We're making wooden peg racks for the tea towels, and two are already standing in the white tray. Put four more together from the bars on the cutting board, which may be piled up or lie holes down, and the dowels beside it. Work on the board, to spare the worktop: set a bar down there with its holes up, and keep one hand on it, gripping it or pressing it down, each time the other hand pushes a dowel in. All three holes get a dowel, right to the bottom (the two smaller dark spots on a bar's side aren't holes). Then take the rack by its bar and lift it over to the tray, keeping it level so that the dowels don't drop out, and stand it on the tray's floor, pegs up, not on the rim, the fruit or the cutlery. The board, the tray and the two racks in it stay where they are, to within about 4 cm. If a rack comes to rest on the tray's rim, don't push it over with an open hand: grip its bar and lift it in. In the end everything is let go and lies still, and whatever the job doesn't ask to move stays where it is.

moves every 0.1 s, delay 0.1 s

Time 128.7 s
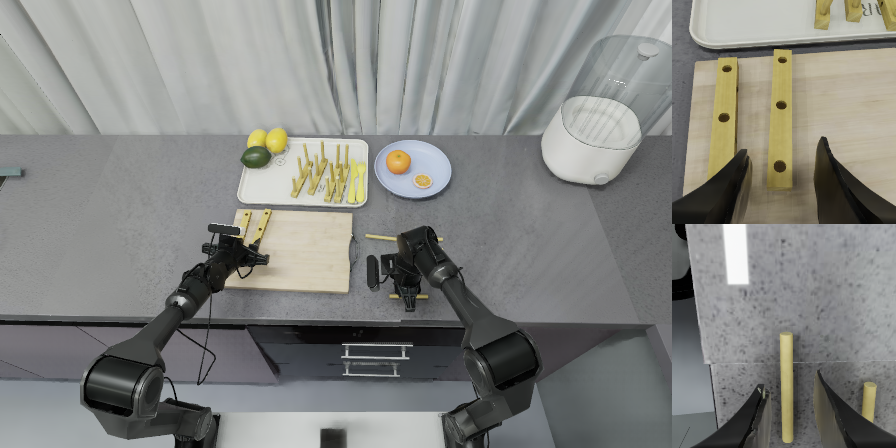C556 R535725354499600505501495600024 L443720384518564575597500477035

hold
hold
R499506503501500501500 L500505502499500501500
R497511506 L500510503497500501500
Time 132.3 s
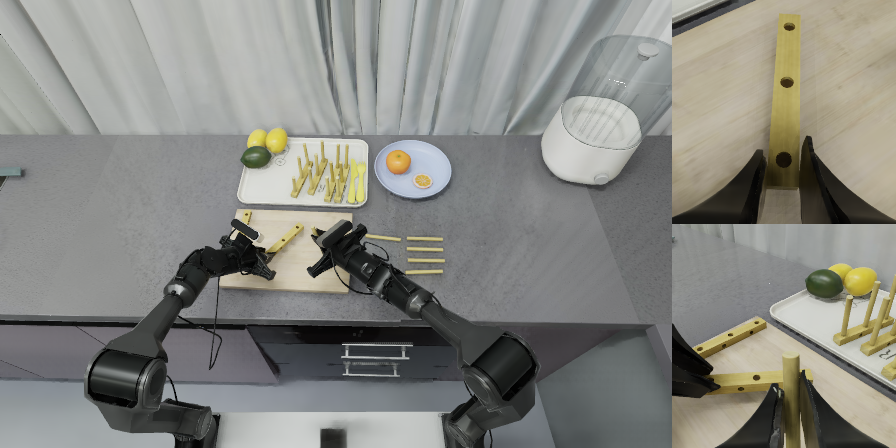C556 R480700378431527567571507570008 L455722375542575550575502434017

R458465511499485539493 L526495486497522491490
R469474509502489530493 L527494486498522490490
R479480503504493521493 L526493487499521488490
R485482497505496516493 L525492487500520487490
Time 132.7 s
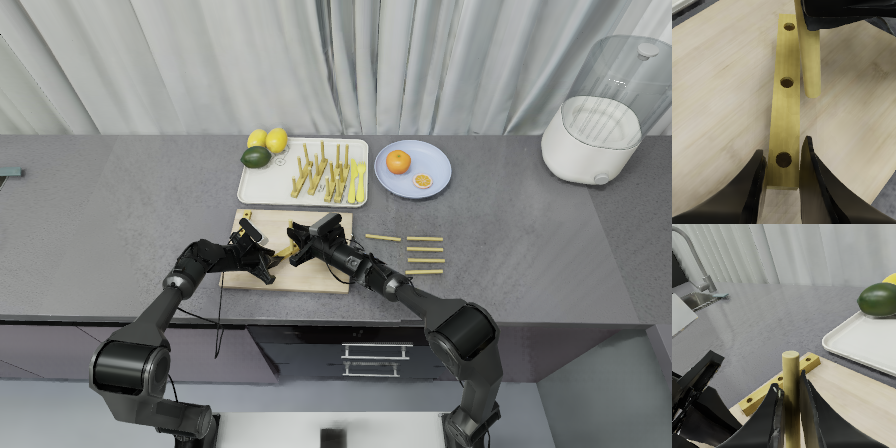C556 R468705383420515559560529574008 L460721373556573539558499419017

R489477494506497514493 L520498491499516489490
R491475492506497513493 L517501494499511490490
R494472492506497512493 L516505494497507491490
R496469493506497512493 L515508492496505492490
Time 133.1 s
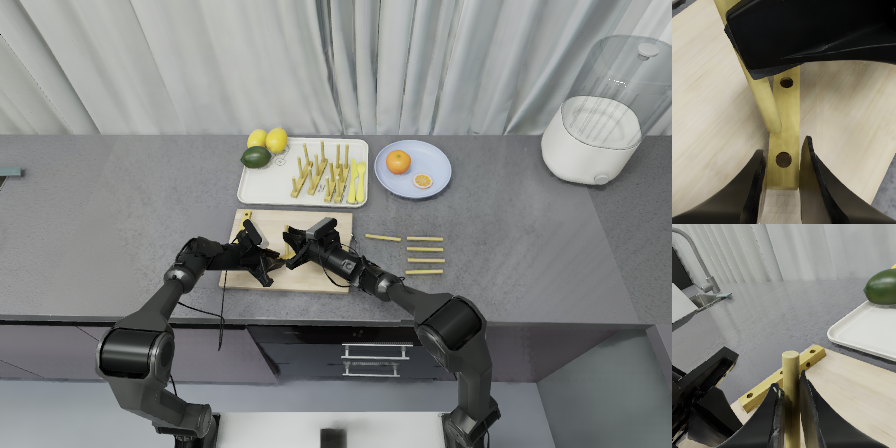C556 R466709383420514558560531574008 L462724373562571534550498413017

R497465494507497512493 L512508491496503494490
R498462494507497512493 L508509491496502495490
R498460494507497513493 L503507496497500498490
R498459493507497513493 L500505499499499500490
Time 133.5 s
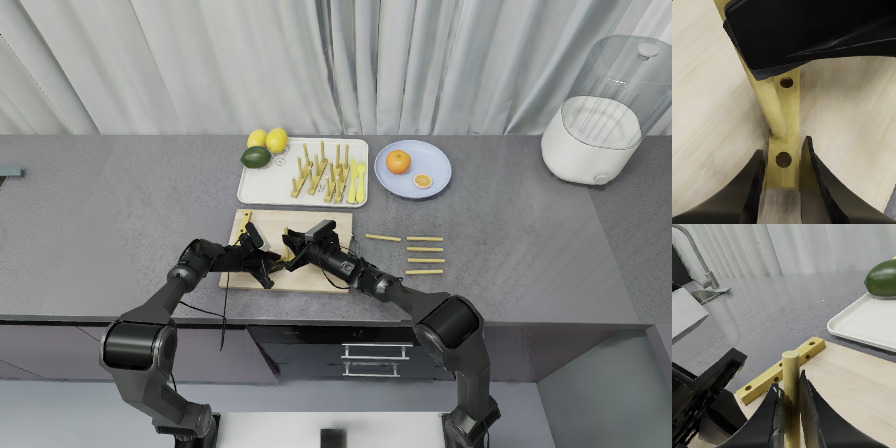C556 R465711383420515558559532574008 L461728374562571534549499413017

R498462493507498512493 L499505500499499501490
R499468495506498510493 L499505499498500501490
R499478497504499507493 L502504496497501499490
R499489498502499503493 L504504494496501498490
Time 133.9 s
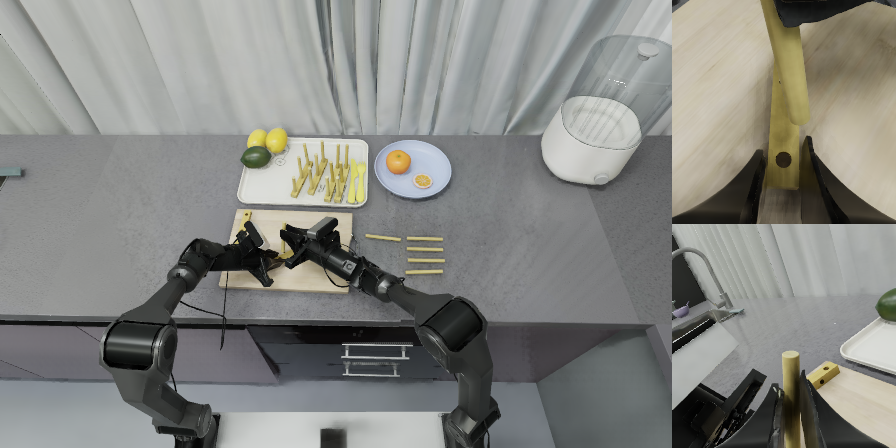C556 R465703382418506557556533576008 L460729376558572538551504414017

R499495499 L505504492496501497490
R500497500 L505504492496501497490
L506505492495501497490
L506505491495501497490
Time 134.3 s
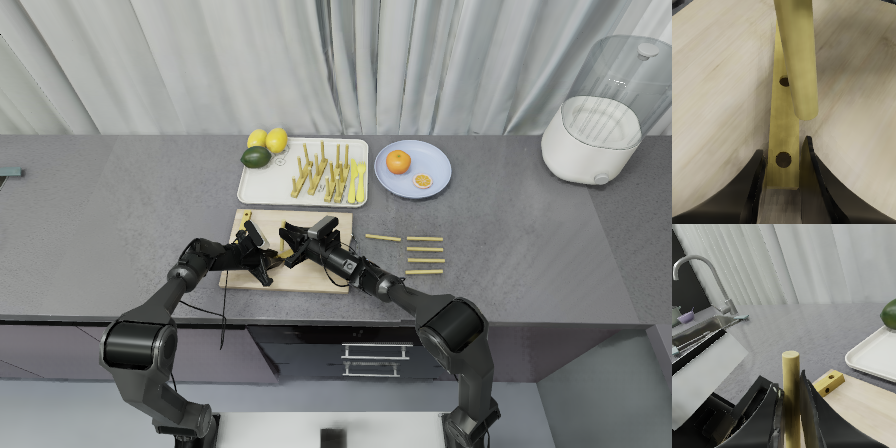C556 R465702382418504557555533577008 L459729377558572538551505414017

L505504492496501497490
L504504493496501498490
L504504493497501498490
L504503494497502498490
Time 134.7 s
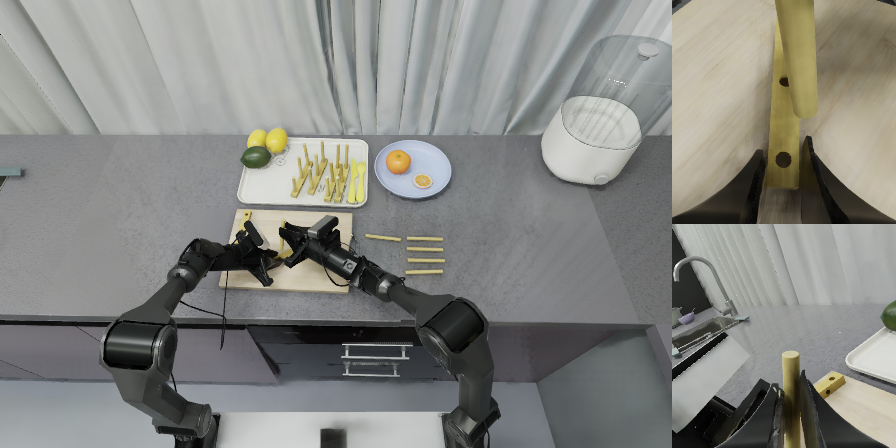C556 R465701382418503557555533577008 L460729377558572538552503414017

L503503495498502499490
L503502495
L502502496
L502502496
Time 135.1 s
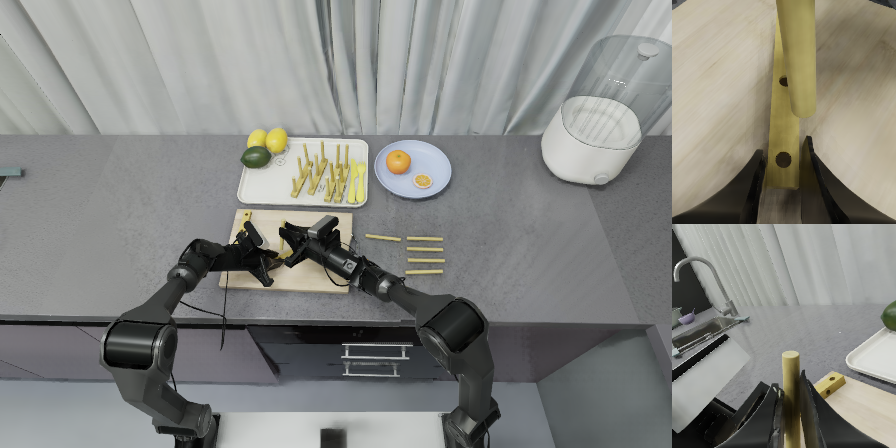C556 R465701382418503557555533577008 L460729376559572537552501415018

L502502497
L501502498
L501502498
R497502501 L501502498
R494504503 L501502498
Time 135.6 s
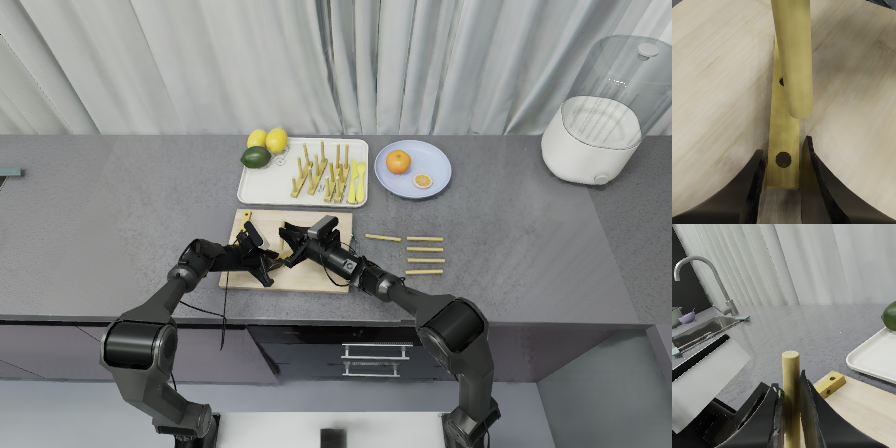C556 R465701382418503557554533577008 L460729376559572537552501414018

R495509502 L501502498
R496516501 L501502498
R497524499 L501502498
R498529498 L501502498
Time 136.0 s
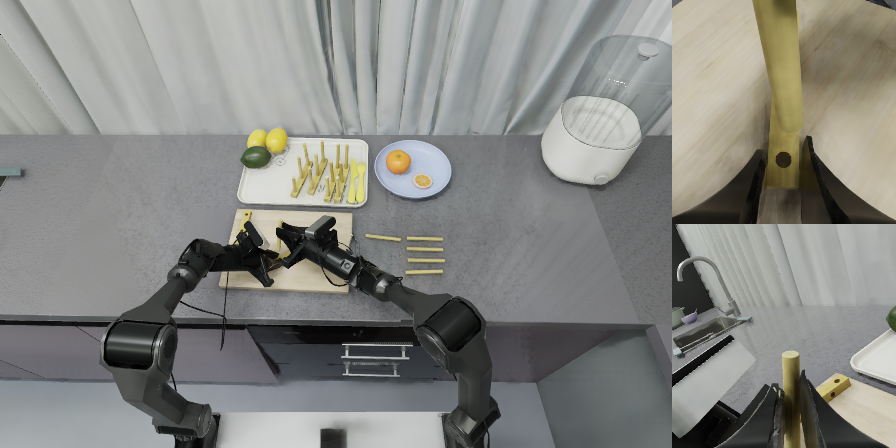C556 R463702381417502556554532578008 L460729376559572537552501414018

R499530498 L501502498
R500528499 L501502498
R501522501 L501502498
R501518501 L501502498
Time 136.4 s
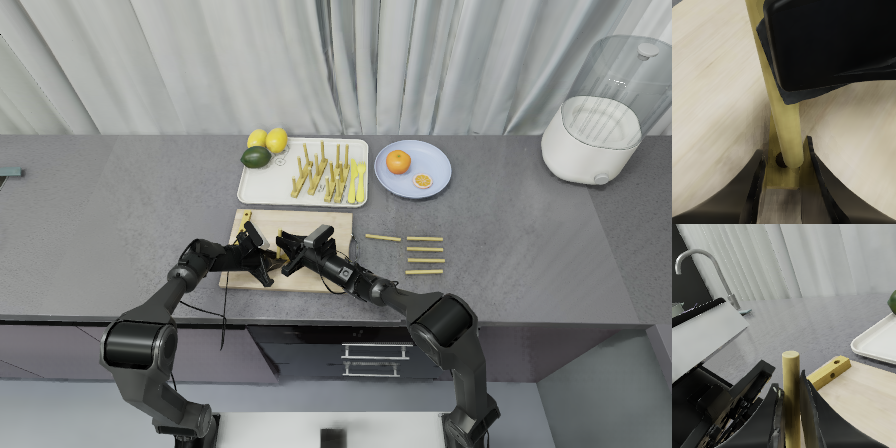C556 R462709380417503556554533578008 L460729376559572537552501414018

R501518501 L501502498
R502517501 L501502498
R502513501 L501502498
R502510501 L501502498
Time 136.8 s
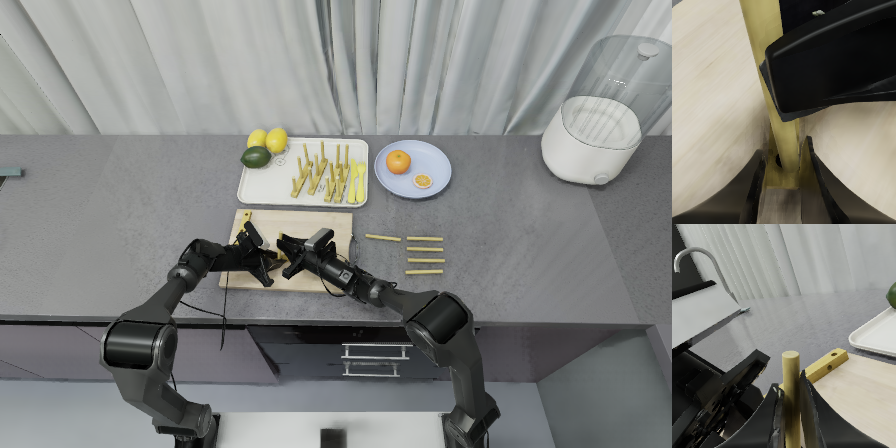C556 R462712380417503556554533578008 L460729376559572537552501414018

R501509500 L501502498
R501509500 L501502498
R502509501 L501502498
R502508501 L501502498
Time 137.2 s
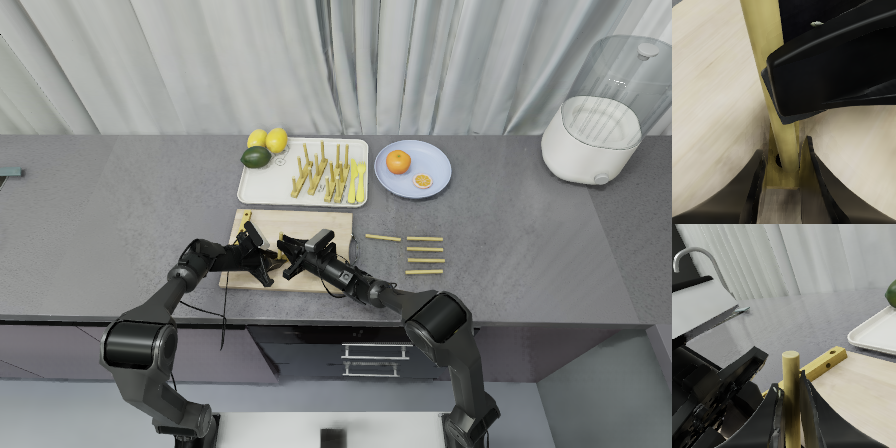C556 R462713380417503556554533578008 L460729376559572537552501414018

R501505500 L501502498
R500505499 L501502498
R500505500 L501502498
R500504500 L501502498
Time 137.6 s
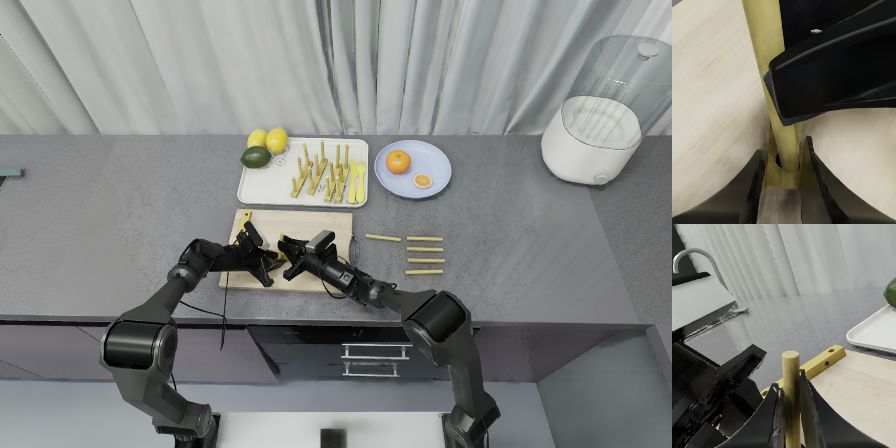C556 R462713380417502556554533578008 L460729376559572537552501414018

R501504501 L501502498
R501505501 L501502498
R502504503 L501502498
R503504504 L501502498
R504504506 L501502498
R505504507 L501502498
R505504507 L501502498
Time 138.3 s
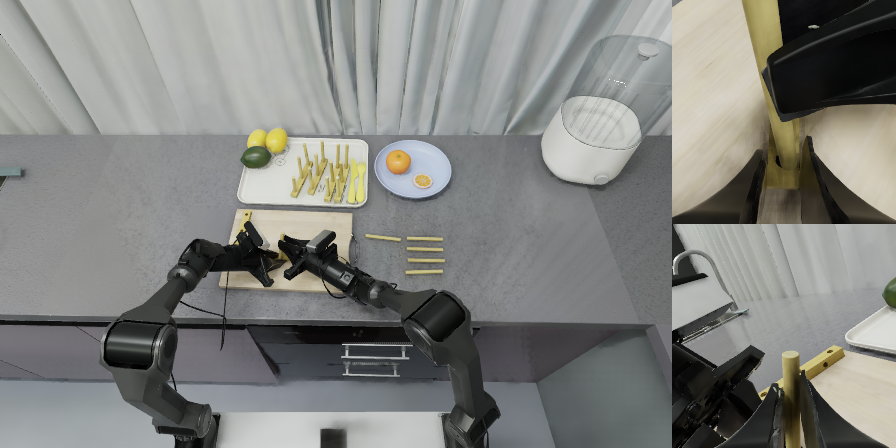C556 R463713381418502557554533577008 L460729376559572537552501414018

R504503508 L501502498
R504503507501501498493 L501502498
R503504506502501498493 L501502498
R502503505504501497493 L501502498
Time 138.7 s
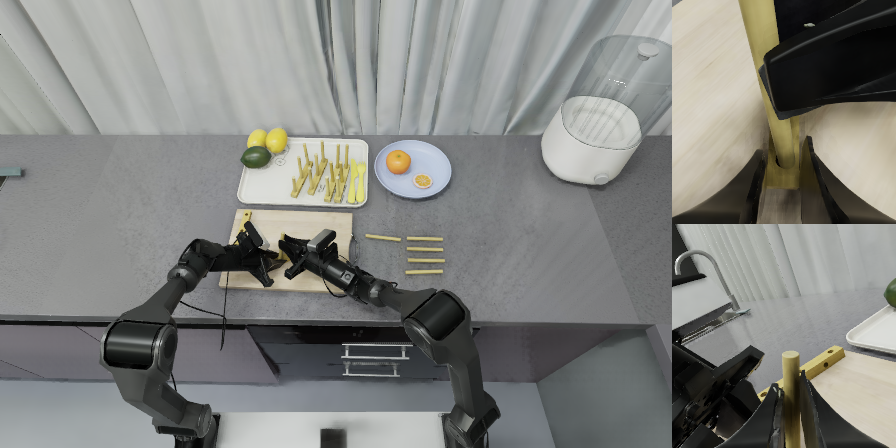C556 R463713381417501556553533578008 L460729376559572537552501414018

R501503504505501496493 L501502498
R500503502506501495493 L501502498
R499502501506501495493 L501502498
R499501501506501495493 L501502498
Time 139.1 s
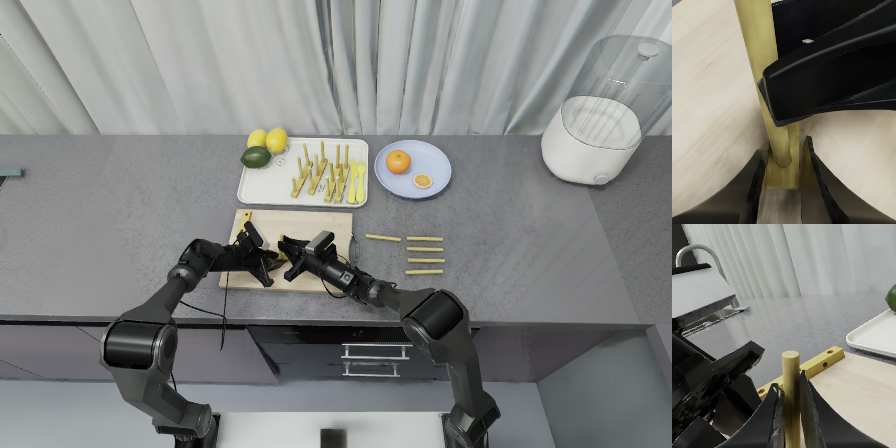C556 R462714381417501555553527580008 L460729376559572536552501414018

R499500500506501495493 L501502498
R499500499506501495493 L501502498
R498501498507501494493 L501502498
R498501497508501494493 L501502498
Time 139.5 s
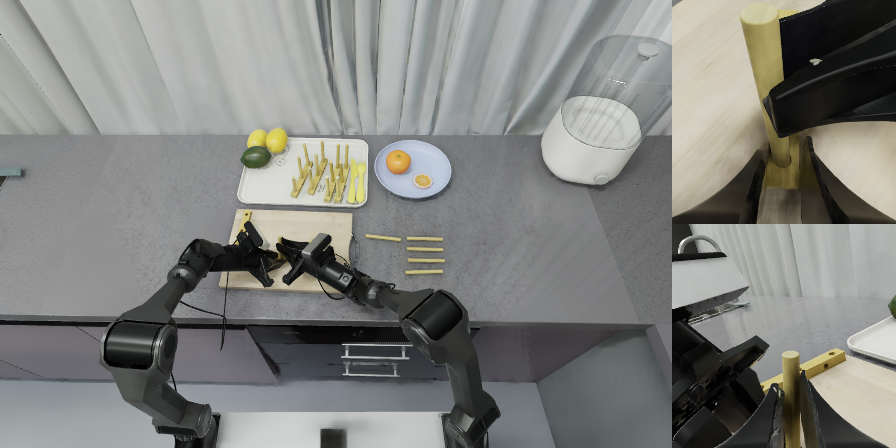C556 R461714380416501555554519582008 L460729376559572537552501414018

R497501497508501494493 L501502498
R497502496508501494493 L501502498
R497503496507501494493 L501502498
R497504496507501495493 L501502498
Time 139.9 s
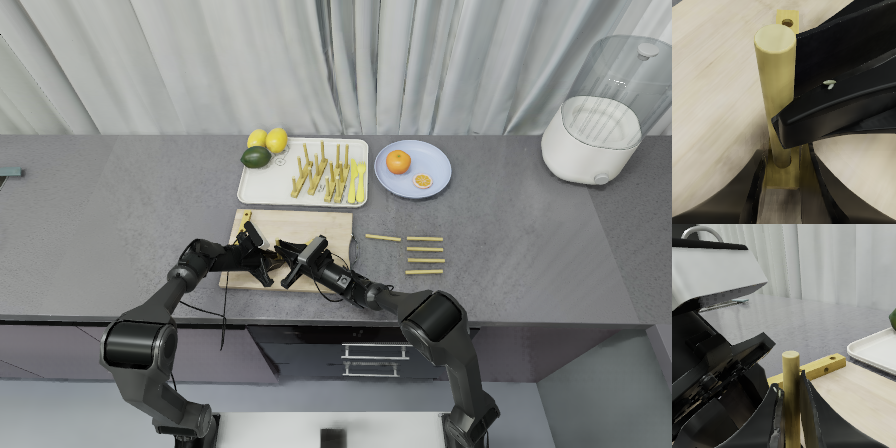C556 R460714378417501555555508583008 L460729376559572537552501414018

R497505496506501495493 L501502498
R498503498504501496493 L501502498
R499502499501500497493 L501502498
R499502500 L501502498
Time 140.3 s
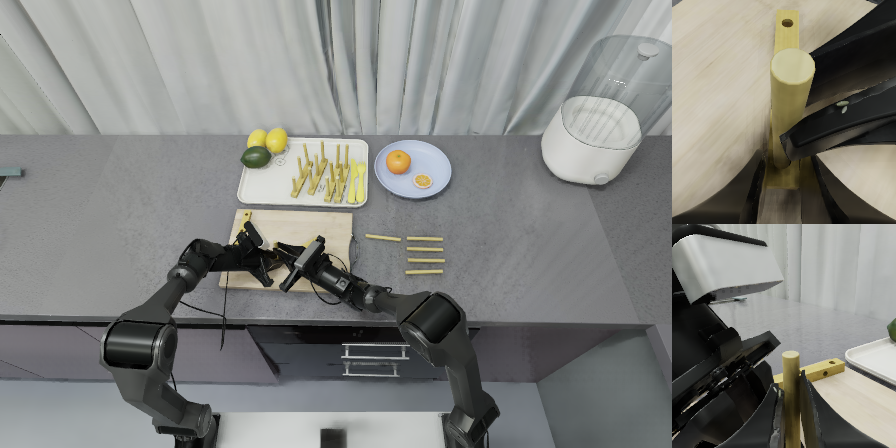C556 R460714377417500556556501583008 L460729376559572537552501414018

R499503500 L501502498
R499502500 L501502498
R500502500 L501502498
R500502500 L501502498
R500502500 L501502498
R499502500 L501502498
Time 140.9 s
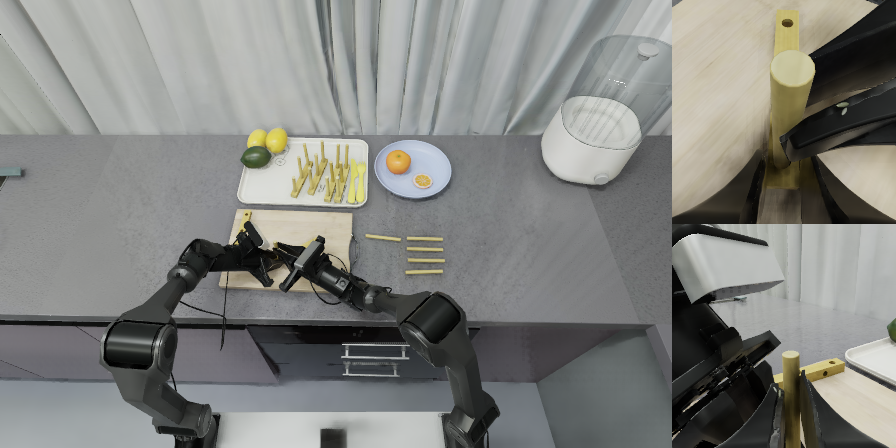C556 R460714377417500556556500583008 L460729376559572537552501414018

R500502500 L501502498
L501502498
R500502500 L501502498
R499502499 L501502498
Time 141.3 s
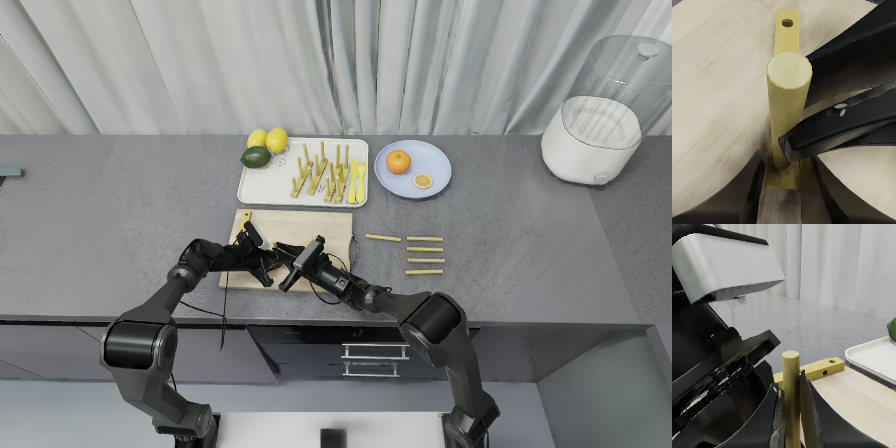C556 R460714377417501556556500583008 L460729376559572537552501414018

R500502499 L501502498
L501502498
L501502498
L501502498
L501502498
R500501500500500500527 L501502498
R500501500500500500527 L501502498
R500499499500500500519 L501502498
R500493499 L501502498
R505490495 L501502498
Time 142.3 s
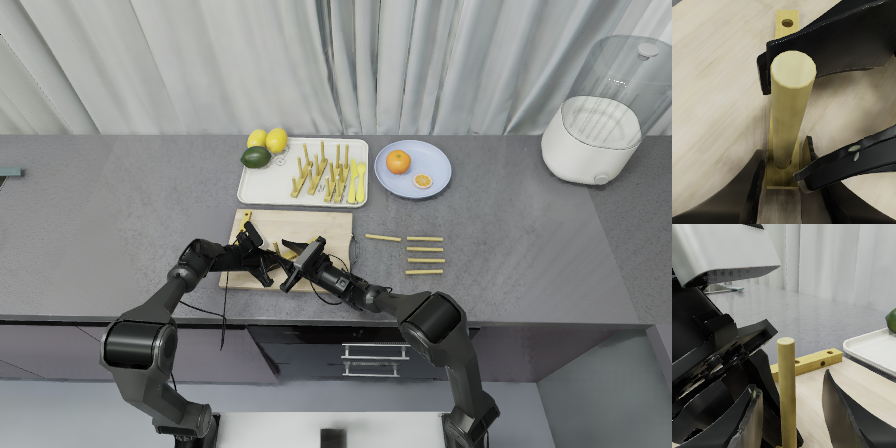C556 R460716378417504556556500583034 L460729376559572537552501414018

R509487491502499502500 L501502498
R521488489502501497500 L501502498
R530489489503503492500 L501502498
R544494494506508479489 L501502498
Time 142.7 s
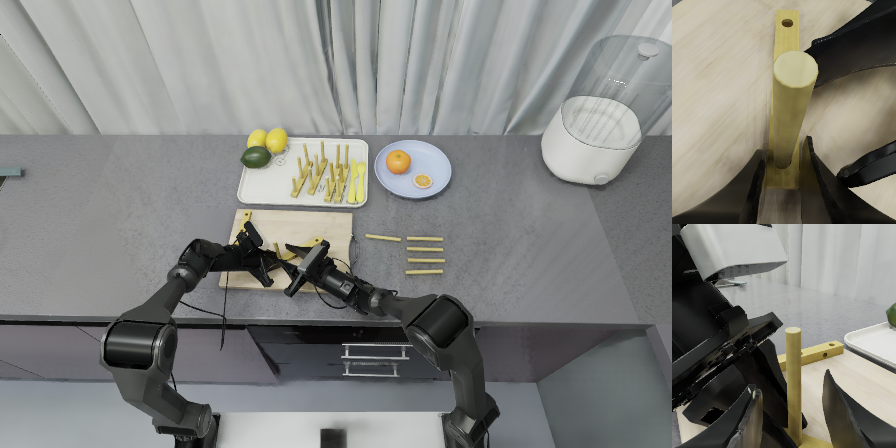C556 R464716374417508556556499583034 L460729376559572536551501414018

R555500500509512469489 L501502498
R563505501510512460495 L501502498
R567507501508511456500 L501502498
R569508500504509455500 L501502498
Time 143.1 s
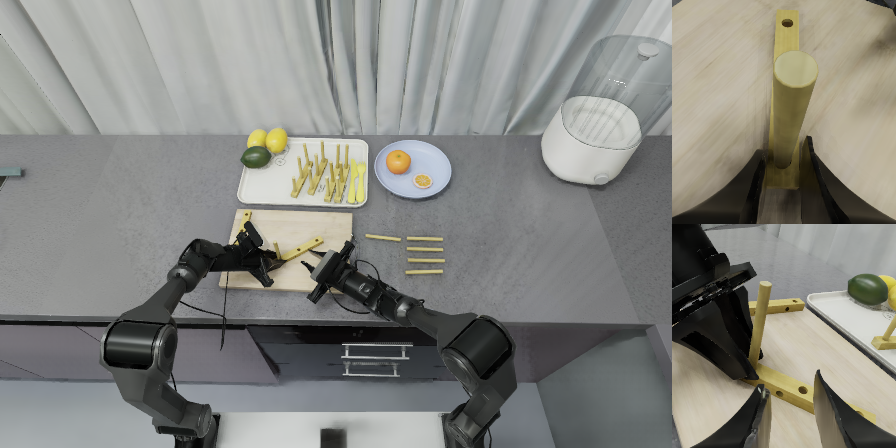C556 R484716371433535565556467576024 L460729376559572536551501414018

R570511498501506454500 L501502498
R567513497496503457500 L501502498
R547510498495500469500 L501502498
R546510496491497469500 L501502498
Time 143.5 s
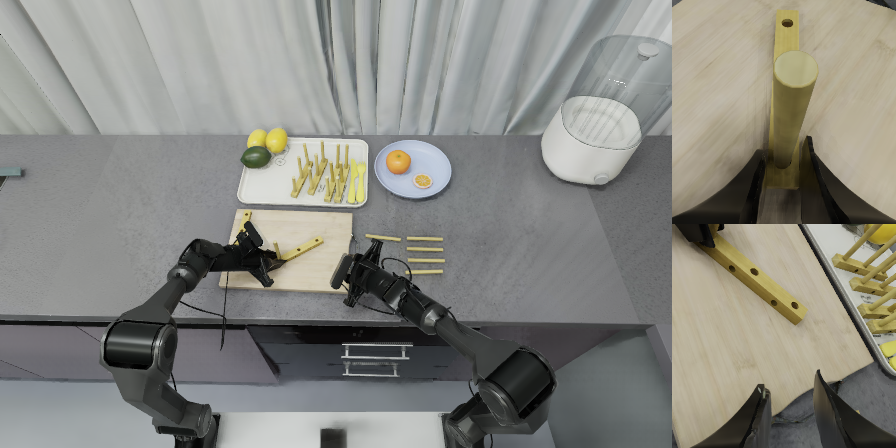C556 R504718369456559568541446574024 L460729376559572536551501414018

R551511494485495467500 L501502498
R562514493480493462500 L501502498
R564516491472489465500 L501502498
R563519489466488468500 L501502498
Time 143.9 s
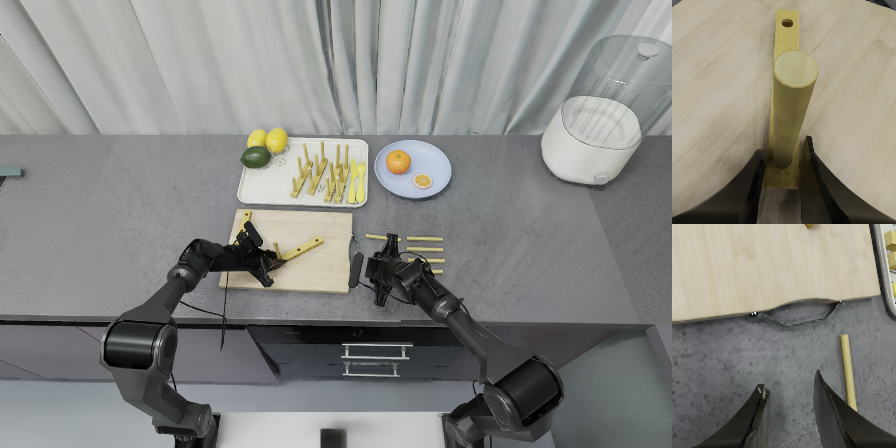C556 R521719367478581555518448583024 L460729376559572536551501414018

R559522493463488475500 L501502498
R555524496461489481500 L501502498
R545520503469493489500 L501502498
R534517506476497494500 L501502498
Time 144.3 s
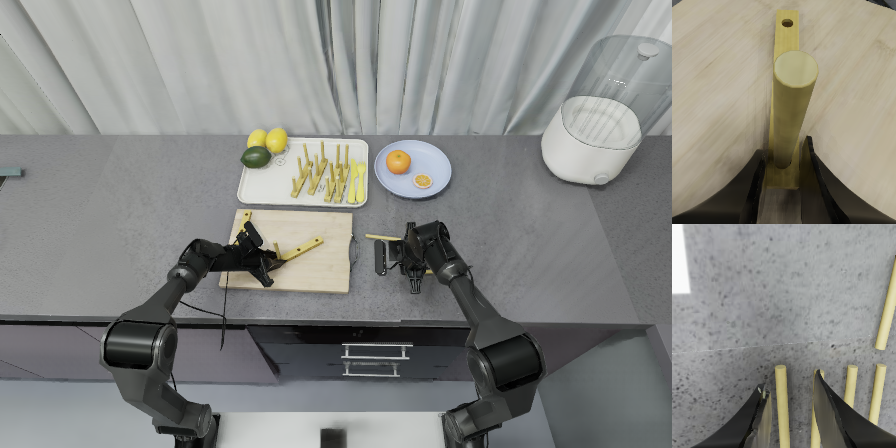C556 R542722369498598521498479598024 L460729376559572536551501414018

R519513501484499497500 L501502498
R509511494488499499500 L501502498
R504509489490499499500 L501502498
R503508489491499499500 L501502498
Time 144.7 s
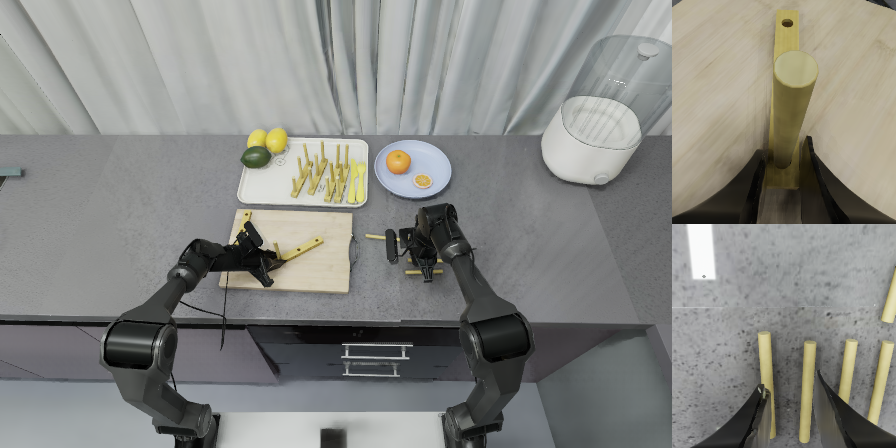C556 R546723373499599515498485599024 L460729376559572536551501414018

R503508488491499499500 L501502498
R503509488491499499500 L501502498
R502507490492499499500 L501502498
R501504493495499500500 L501502498
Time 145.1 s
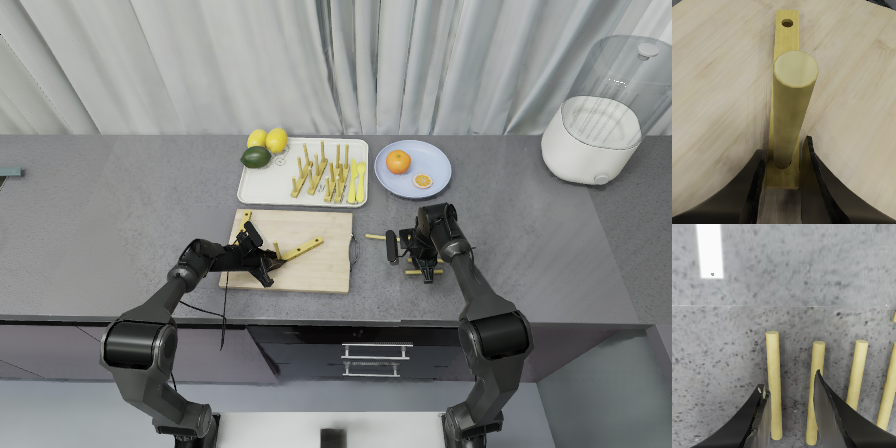C556 R546725371499599511498489599024 L460729376559572536551501414018

R501502495 L501502498
R501501497 L501502498
L501502498
L501502498
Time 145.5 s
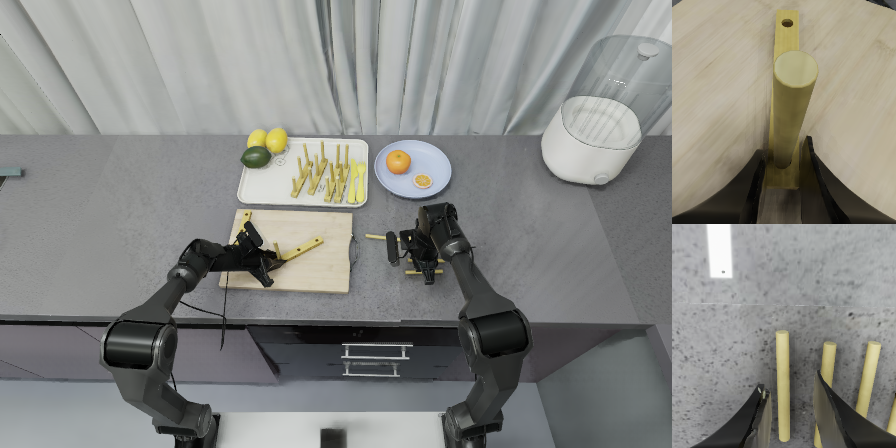C556 R547725371499600508497492600024 L460729376559572536551501414018

L501502498
R500506501 L501502498
R499511503 L501502498
R499520503498501499500 L501502498
R499528503496501499500 L501502498
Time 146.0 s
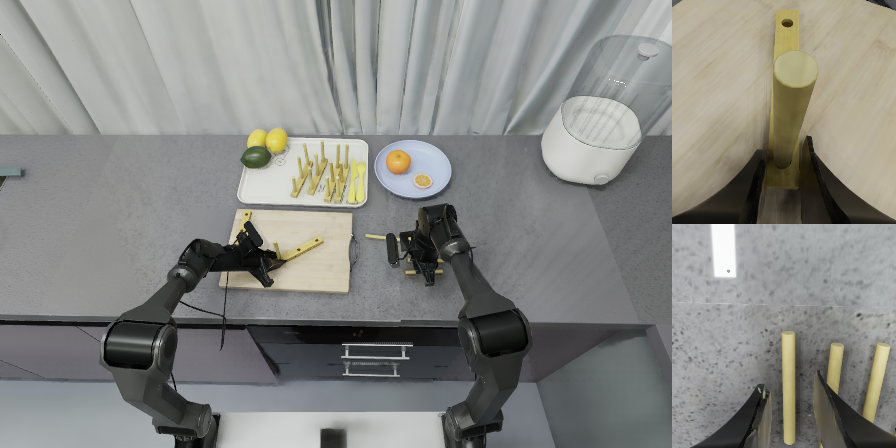C556 R547727370499600506497494600024 L460729376559572536551501414018

R499527502496501499500 L501502498
R499522501497501499500 L501502498
R499514501 L501502498
R499508501499500499500 L501502498
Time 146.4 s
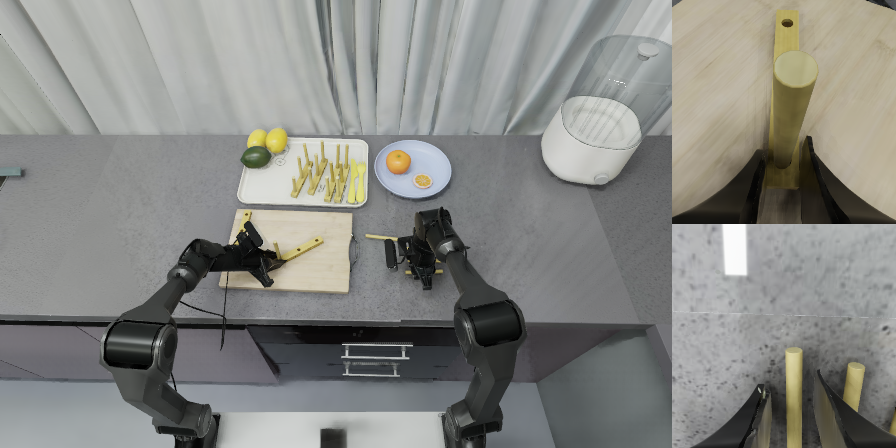C556 R547735370500600501497499600024 L460729376559572536551501414018

R499505501 L501502498
R499505501 L501502498
R499504501500500500477 L501502498
R499503501500500500477 L501502498
